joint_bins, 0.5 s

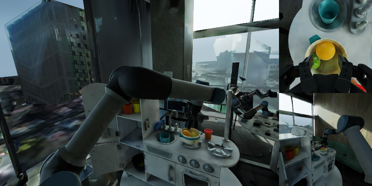R joints -202 -44 61 -98 -78 -125, 761 -107 141, -5 24 -97, 98 22 0, 54. Camera -84 -367 585, 77 60 -24, 60 -80 -7

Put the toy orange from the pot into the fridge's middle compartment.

128 133 133 120 130 132 181
